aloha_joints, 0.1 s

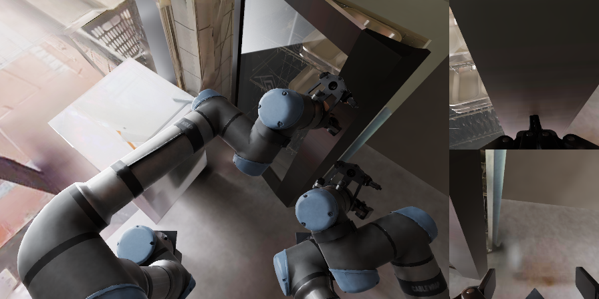R joints 113 -152 132 -78 -131 57, 127 -302 262, 35 -57 -75, -67 -71 23, 87. L joints -134 -84 -103 -36 81 8, 310 -241 384, 41 -61 -67, -83 -56 0, 1. Camera -119 44 994, 47 0 -88, 1 -100 0
[-2.343, -1.460, -1.798, -0.634, 1.422, 0.135, 0.01, 1.967, -2.657, 2.303, -1.359, -2.290, 1.002, 1.00]

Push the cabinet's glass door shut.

[-2.414, -1.625, -1.645, -0.605, 1.538, 0.026, 0.00, 1.967, -2.657, 2.303, -1.359, -2.290, 1.002, 1.00]
